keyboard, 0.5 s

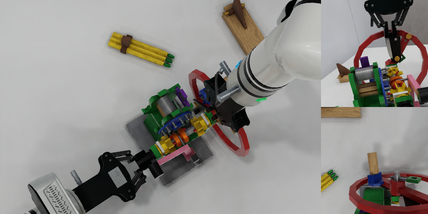R 88 750 201, -20 98 0, 52 11 -85, 8. L -33 836 135, 76 33 56, 53 18 -83, 16. Camera 935, 0 96 27, 100 0 0

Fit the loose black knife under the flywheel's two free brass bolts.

R> d6 s8 i8 j5 x8 L> k2 l1 x16
